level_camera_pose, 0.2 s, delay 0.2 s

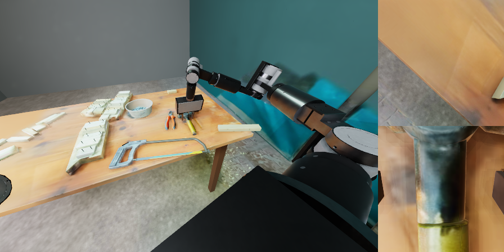R -12 430 623, -9 94 33, 96 -1 28, 59. L -620 207 94, -33 82 48, 44 -32 84, 74. Base. Head -34 38. Camera 458, 0 62 78, 100 0 0
R497607406491594533596499528059 L345552274467582548544468584074 B500500500 E500500

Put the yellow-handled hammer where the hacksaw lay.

R497609406491594533596499528059
